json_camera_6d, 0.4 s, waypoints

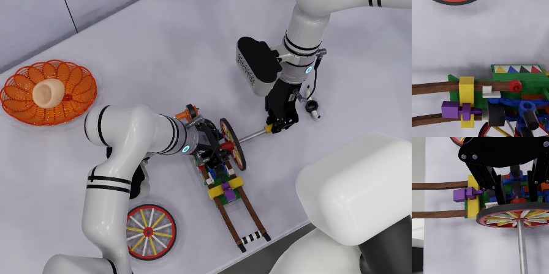R 125 -23 1198, -13 62 77, -39 -75 53, 14. L 27 16 1167, 45 9 89, -41 -86 30, 28. Camera 1205, 0 -33 -94
{"right": {"position": [0.125, -0.023, 1.198], "rotation": [-0.910, 0.235, -0.342, -0.394, -0.749, 0.533], "gripper": 0.014}, "left": {"position": [0.027, 0.016, 1.167], "rotation": [-0.792, 0.495, 0.357, -0.406, -0.864, 0.296], "gripper": 0.028}}

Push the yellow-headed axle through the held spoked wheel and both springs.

{"right": {"position": [0.125, -0.023, 1.198], "rotation": [-0.908, 0.241, -0.344, -0.400, -0.746, 0.533], "gripper": 0.006}, "left": {"position": [0.010, 0.005, 1.116], "rotation": [-0.790, 0.497, 0.358, -0.406, -0.863, 0.302], "gripper": 0.020}}
